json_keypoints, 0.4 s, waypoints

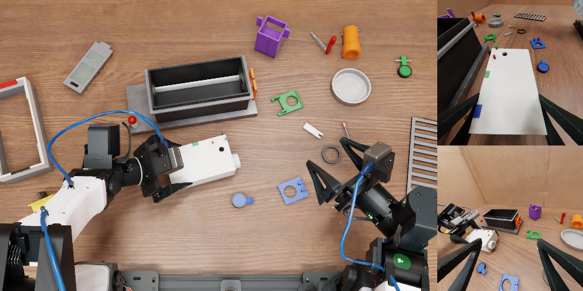R 241 -177 192, 79 60 -16, 56 -80 -21, 88. L 253 108 64, 26 -80 -54, -96 -28 -4, 83. Camera 28 35 895, 31 -1 -95, 0 -100 1
{"right": {"points": [146.7, -248.9, 211.5, 210.6, -134.1, 204.0, 271.4, -220.1, 180.9]}, "left": {"points": [222.5, 204.6, 128.8, 203.9, 93.9, 62.0, 302.8, 122.7, 66.4]}}

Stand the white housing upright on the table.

{"right": {"points": [176.3, -215.4, 237.0, 199.5, -89.5, 207.6, 285.6, -152.9, 199.7]}, "left": {"points": [204.4, 189.8, 162.0, 218.3, 95.7, 82.6, 274.5, 104.7, 105.5]}}
